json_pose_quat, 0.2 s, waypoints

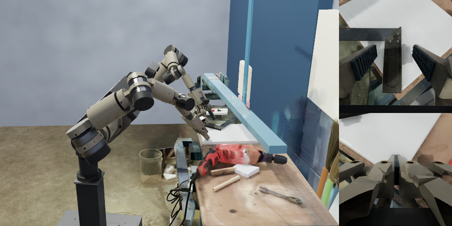R 653 -46 34, 47 45 -76, 69 -72 0, 0. L 667 128 57, 54 -29 -79, -48 -88 0, 57. Base. Camera 694 -1761 782, -12 93 -34, 99 13 0
{"right": {"position": [0.653, -0.046, 0.034], "rotation": [0.129, -0.872, -0.348, -0.319], "gripper": 0.000}, "left": {"position": [0.667, 0.128, 0.057], "rotation": [0.078, 0.917, -0.233, 0.314], "gripper": 0.057}, "base": [0.000, 0.000, 0.000]}

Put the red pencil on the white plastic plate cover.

{"right": {"rotation": [0.128, -0.872, -0.348, -0.319]}, "left": {"position": [0.661, 0.129, 0.066], "rotation": [0.079, 0.917, -0.233, 0.315], "gripper": 0.058}}
